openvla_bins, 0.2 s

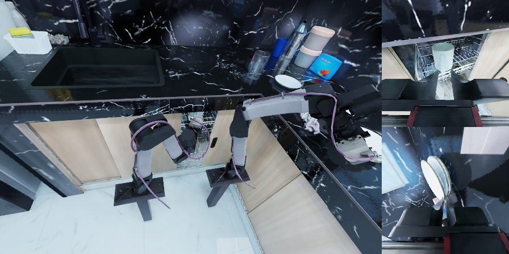R 556 30 560, 74 54 40, -66 46 60, 5. L 23 -27 866, 19 -80 57, 98 21 -3, 33. Camera 416, 11 -68 -72

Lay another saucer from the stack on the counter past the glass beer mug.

128 128 128 128 128 128 0 128 128 128 128 128 128 100
